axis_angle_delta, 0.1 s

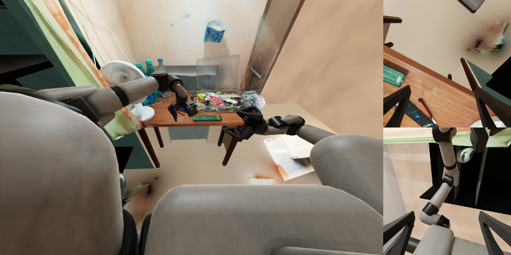R 362 -86 205, -4 95 30, -1 30 -95, 89. L 530 109 90, -1 0 -100, -54 84 1, 89. Base. Camera 64 62 461, 72 0 -70, 0 -100 0

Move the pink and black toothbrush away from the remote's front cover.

right position: 0.0 0.0 0.0
left position: 0.0 0.0 0.0; rotation: 0.63 0.60 0.49 0.1
base: 1.0 -0.2 0.0
